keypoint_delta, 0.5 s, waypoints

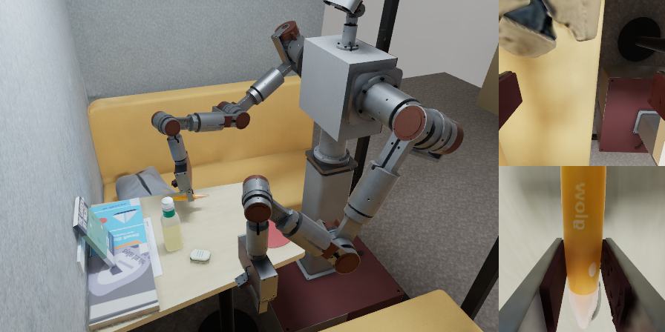R -224 888 1093, 13 99 -2, -14 4 99, 21. L 17 841 618, -1 100 -1, -37 1 93, 84. Camera 958, 0 56 83, 100 0 0

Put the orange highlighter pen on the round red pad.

R688485455501495487506500459 L500500500500500500500500500
